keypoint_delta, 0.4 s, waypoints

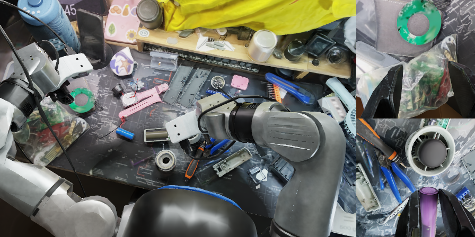R 63 638 158, -1 100 9, -36 -9 93, 19. L -284 617 232, -9 100 1, 56 6 -82, 44. Camera 737, 0 96 26, 100 0 0

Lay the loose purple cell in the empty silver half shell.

R578528438480497485490505449 L500500500497500504502501496
